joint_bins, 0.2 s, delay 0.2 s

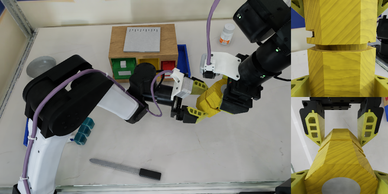R joints 27 78 77 -74 -9 -46, 232 -161 201, 15 26 -95, 96 -28 7, 64. L joints -43 128 59 71 63 3, 246 -133 129, -28 -96 1, -96 28 -8, 64. Camera -41 14 619, 54 4 -84, -1 -100 -5

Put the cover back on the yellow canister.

129 128 125 131 128 129 63 128 128 127 130 127 129 64
